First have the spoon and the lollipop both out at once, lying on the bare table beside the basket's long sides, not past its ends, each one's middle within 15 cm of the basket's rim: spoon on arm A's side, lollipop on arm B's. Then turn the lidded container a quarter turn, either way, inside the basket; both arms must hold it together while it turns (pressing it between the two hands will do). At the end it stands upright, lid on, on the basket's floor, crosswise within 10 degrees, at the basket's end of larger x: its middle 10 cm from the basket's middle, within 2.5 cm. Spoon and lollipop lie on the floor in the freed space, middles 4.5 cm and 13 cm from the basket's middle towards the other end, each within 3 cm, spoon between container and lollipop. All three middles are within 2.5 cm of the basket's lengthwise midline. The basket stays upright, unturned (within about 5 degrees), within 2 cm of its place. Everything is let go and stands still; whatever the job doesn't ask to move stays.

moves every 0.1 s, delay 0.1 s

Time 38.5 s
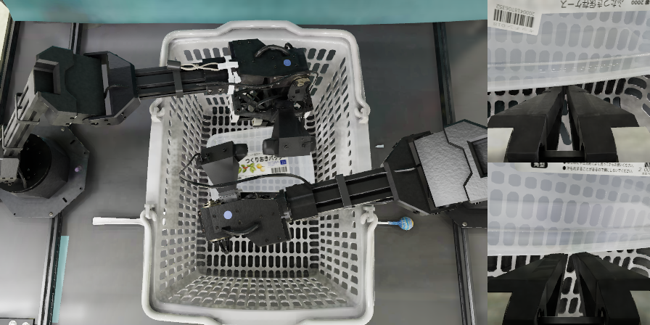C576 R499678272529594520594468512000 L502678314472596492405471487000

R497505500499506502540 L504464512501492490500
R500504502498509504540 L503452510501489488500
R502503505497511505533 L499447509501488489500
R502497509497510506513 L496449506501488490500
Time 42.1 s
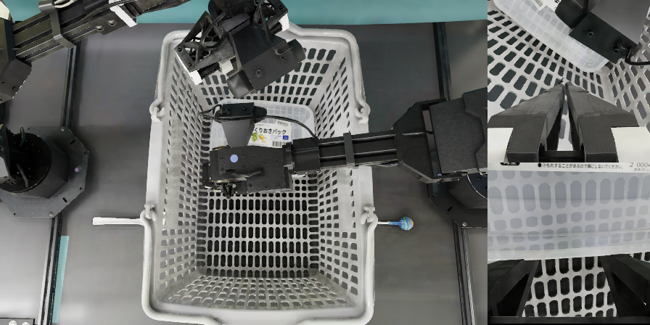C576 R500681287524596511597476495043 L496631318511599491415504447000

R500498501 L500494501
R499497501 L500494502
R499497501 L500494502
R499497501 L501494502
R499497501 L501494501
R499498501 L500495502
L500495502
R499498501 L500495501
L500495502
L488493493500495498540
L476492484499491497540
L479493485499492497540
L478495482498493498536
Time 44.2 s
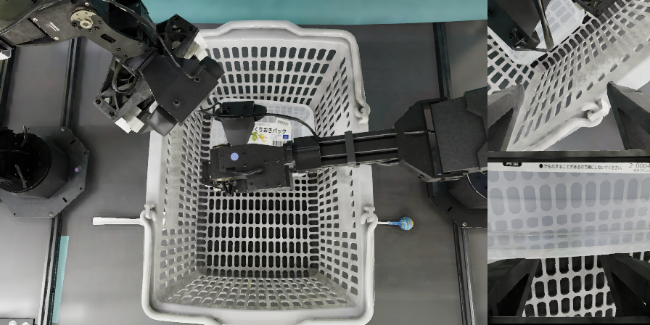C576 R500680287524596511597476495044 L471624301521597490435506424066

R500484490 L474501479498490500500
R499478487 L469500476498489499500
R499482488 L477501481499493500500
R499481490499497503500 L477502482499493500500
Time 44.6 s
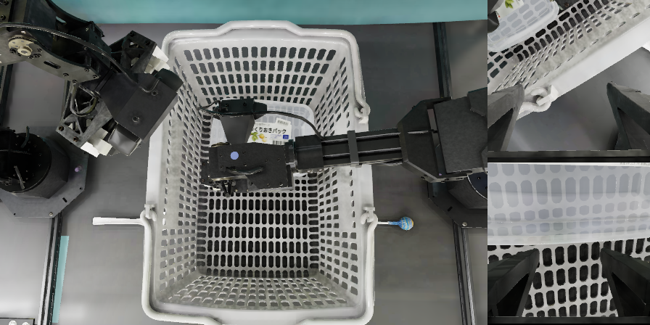C576 R500675286525596511597476495044 L461622294524597490445505417066

R498477493499495505500 L474502480498491500500
R498473494498493507500 L470501477498489500500
R499482495499495505500 L480502484499493500500
R499477495499492506500 L480504484499492501500
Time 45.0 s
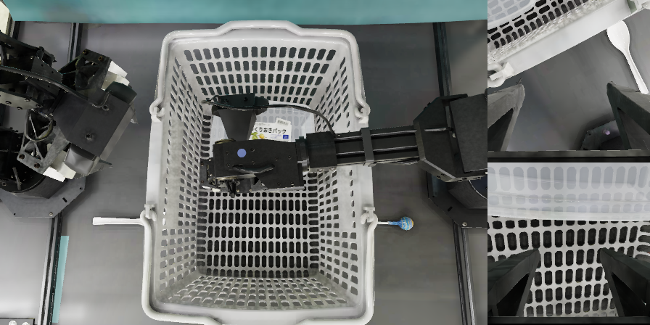C576 R499666285517598511598482500044 L451621286527596490455504411066

R500471495499489507500 L476506482498490501500
R500463495498488508500 L471505477498489501500
R502461496498487509500 L471509477498489500500
R503461495498486510500 L473513479499488500500
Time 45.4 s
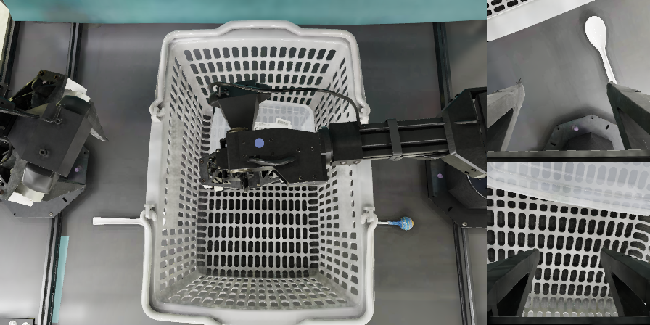C576 R499654285507599511599492514044 L440620279530595491469501405066

R503465494498488510500 L478514481499489500500
R506468494498487509500 L480520482500490502500
R509468493498485510500 L481526482501490503500
R508475494498488508500 L486523486502493503500
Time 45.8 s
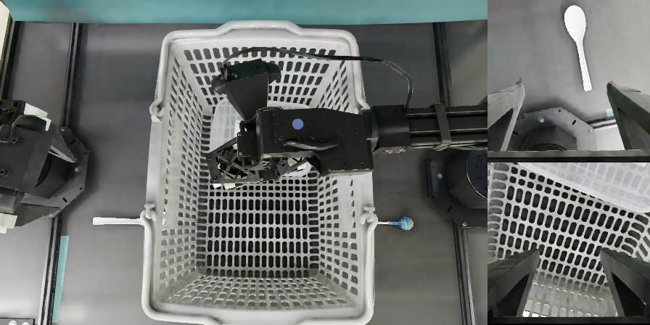C576 R501640284492599509595505531044 L431625272532594492483497401066

R511476493498488509500 L488528487502495503500
R515476492498485510500 L489534488502494504500
R512482493498488508500 L493529490503496504500
R517485492500488505523 L496530493503497505500
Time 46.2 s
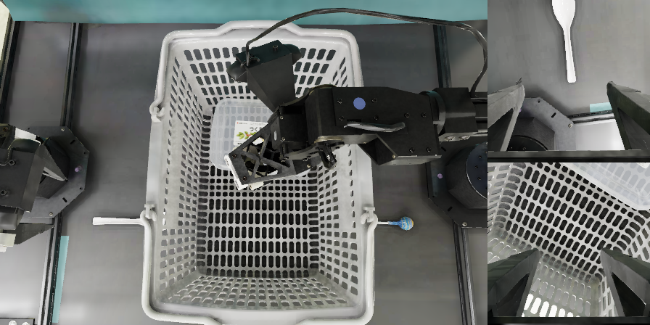C576 R506628283478597505588517545044 L425633268530595493489496401066

R522486491502486502523 L498535495504497505500
R522486491503486502513 L499534495503498505500
R527490489504486501500 L500533495503499505500
R531495488505486499500 L502533497504499505500
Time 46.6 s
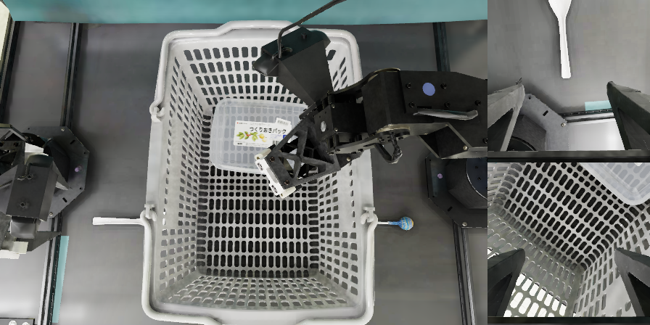C576 R515621281473596505579519558066 L424641266527596494492496400066

R534495487505485499500 L502534498504498505500
R535499487505485498500 L503532499503498505500
R536502488505486498500 L503531499503498505500
R537505488506486498500 L503530500503498505500
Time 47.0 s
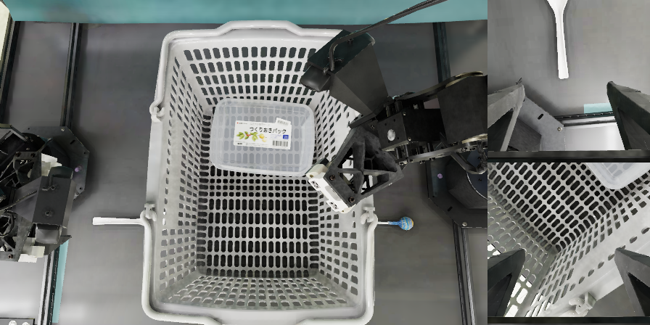C576 R526617278471596506569517570066 L424649266524597495493496400066

R526507490505490498500 L503524501503498504500
R526509490504490498500 L503523502503498504500
R529512489505489497500 L502525501503498504500
R535511487505488497500 L503527502503498504500
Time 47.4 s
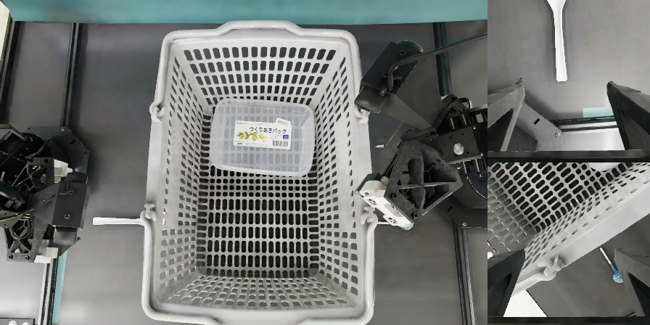C576 R540616275469595507559513580066 L424656265521598495495496400066

R525512489504490497500 L503522502503499503500
R525513490505490497500 L503521502503499503500
R528514489506489497500 L502522502503499504500
R534515486506486497500 L502524503504498504500
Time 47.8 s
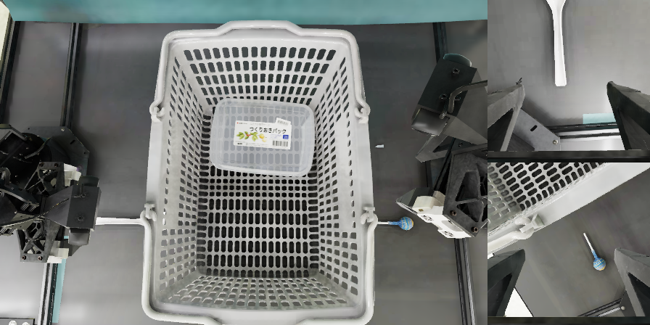C576 R552616273467594508549510587066 L425662265519598495496496400066

R523514489505489497500 L501520503503499503500
R522519490506488497500 L501520503503499503500
R525524490508487496500 L502521503503499503500
R528525487508485497500 L501523503503499504500
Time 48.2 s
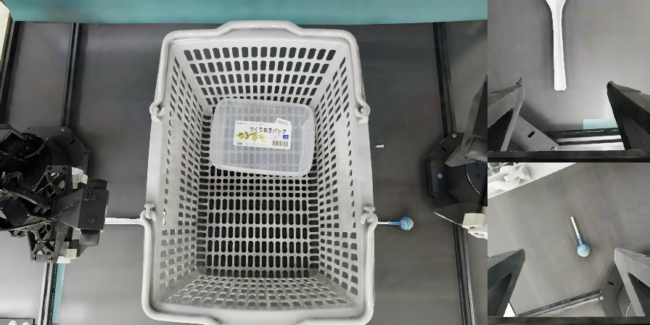C576 R562618271465593508538506592066 L425666265517598496497496400066

R525532488507487495500 L501522503503499504500
R522538489505489494500 L501521503503499504500
R521541489505490493500 L500520503503499504500
R516545489504492492500 L500519504503499503500
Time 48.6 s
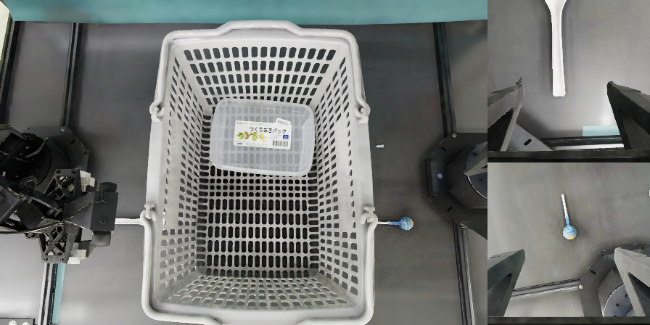C576 R573628268466594507521501598066 L425672265515599497499497400066

R511548490503494491500 L500518504503500503500
R507551491502495490500 L500517504503499503500
R504539493502496492500 L500514504503500503500
R501540495503497493500 L500513503503500503500
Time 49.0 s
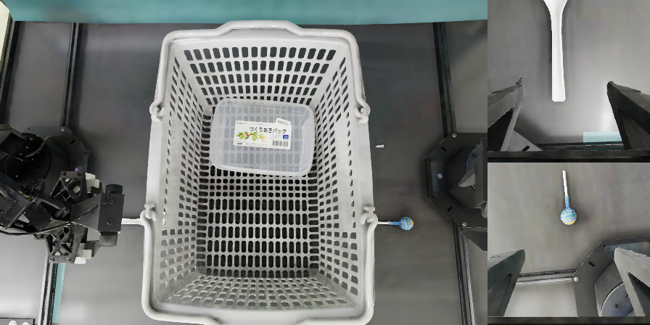C576 R577641266471596504515500599066 L426675265514599497499497400066

R499545496503496492500 L500513504503499503500
R498550496503496491500 L499514504503499503500
R498540497503497492500 L499513504502500503500
R498541497502498493500 L499512504502500502500
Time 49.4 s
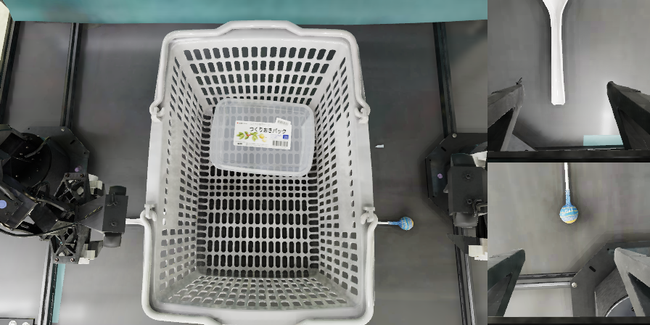C576 R577652265475597503511500599066 L426677265513599497499497400066

R498546498502497492500 L499511504503500502500
R498550498502496491500 L498511504503500503500
R499541499503497492500 L499510504503500503500
R500536499503498493500 L498510504503500502500
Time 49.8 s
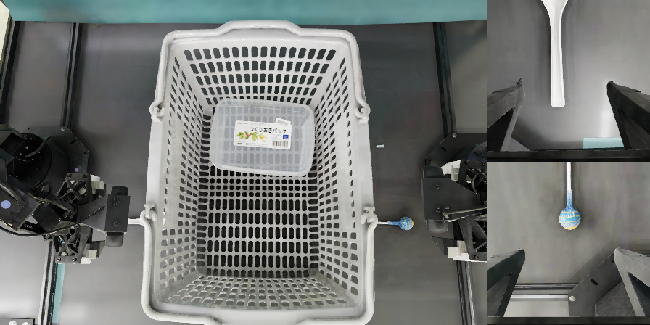C576 R576664265479598502507500600066 L426678265512599497499497400066

R501533499502498493500 L499509504503500502500
R501532500502499493500 L498509504503500502500
R501528500502499494500 L498508504503500502500
R502525500502499494500 L499508504503500502500
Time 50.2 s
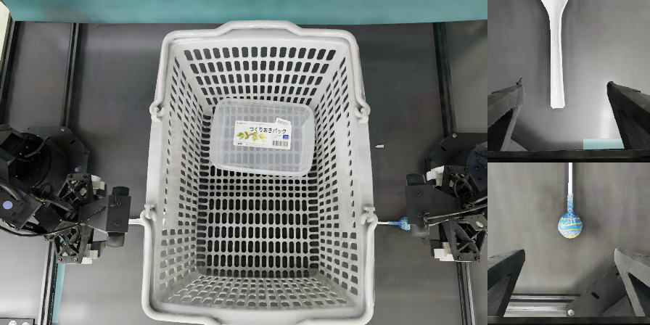C576 R575672264482598501504500600066 L426679265512599497500497400066

R503522500502499494500 L499508504503500502500
R503520500502499494500 L498508504503500502500
R502519501503499495500 L498507504503500502500
R503519501503499495500 L498508504503500502500
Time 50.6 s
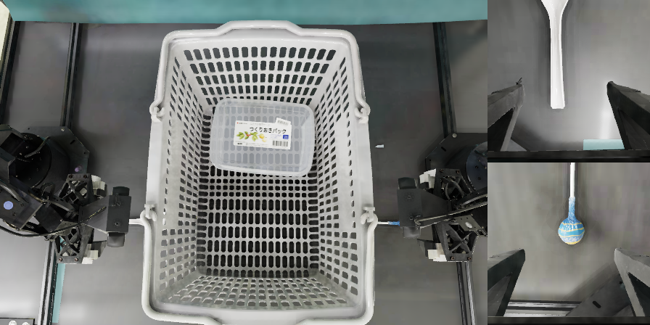C576 R575676264484599501503500600066 L426679265512599497500497400066

R503519501503499495500 L498507504502500502500
R504517501502499495500 L499507504502500502500
R504514501502500495500 L498507504502500502500
R504511501502500495500 L499507504503500502500
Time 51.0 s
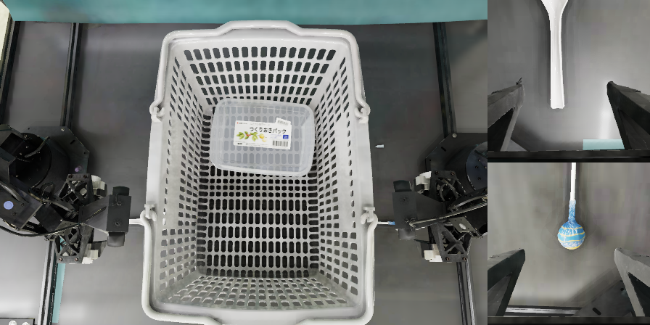C576 R575678264484599501502499600066 L426679265512599497500497400066

R504510502502500495500 L498507503503500502500
R504510502502500495500 L499506504503500502500
R504510502502501496500 L499507504503500502500
R504510501502500496500 L499507504503500502500
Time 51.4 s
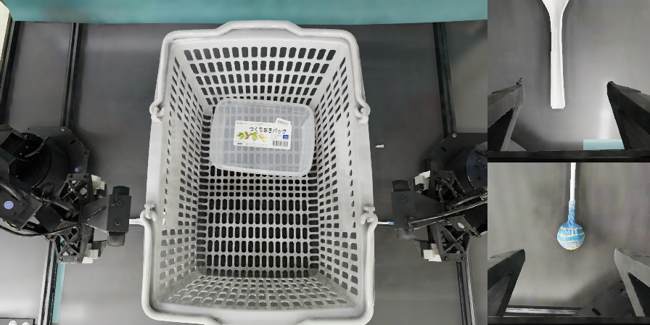C576 R575679264485599501502500600066 L426679265512599497500497400066

R503510501502500496500 L499506503502500502500
R504510501502500496500 L498507504503500502500
R504510501502500496500 L499506503503500502500
R504510501503500495500 L499506503503501502500
R504510501503500495500 L499507504503500502500
R504509501502500496500 L499507504502500502500
R504509501502500496500 L499507504503500502500
R503508501502501496500 L499506503503500502500
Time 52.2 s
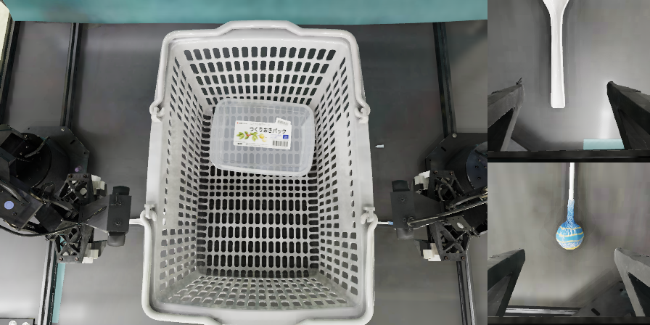C576 R575679264485599501502499600066 L426679265512599498500498400066

R504509500502500496500 L499506503502500502500
R504509501502500496500 L499507504503500502500
R503509500502500496500 L499506503503500502500
R503509500502500496500 L499506503
R504509501502501496500 L499507504503501502500
R504509500502500496500 L500506503
R503509501502500496500 L500506503
R503509500502500496500 L499506503
R504509501502500496500 L499506503
R504509501502500496500 L500506503
R503509501502501496500 L500506503
R506522500502501494481 L499520505502500503471
R510536501502501491481 L500533506502499505471
R512544501502501490489 L500539507502499506483
R512544502502501490500 L498540508503499506500
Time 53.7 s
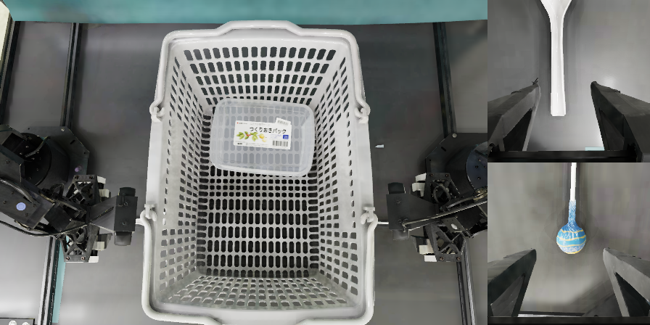C576 R576686264489599501502500600047 L426686265509600497501497400038

R509536502502500493500 L497532507503500504500
R508529503502501494500 L496526506502500503500
R507522503502500495500 L497519505502500503500
R508519504502500495500 L497517505502500503500
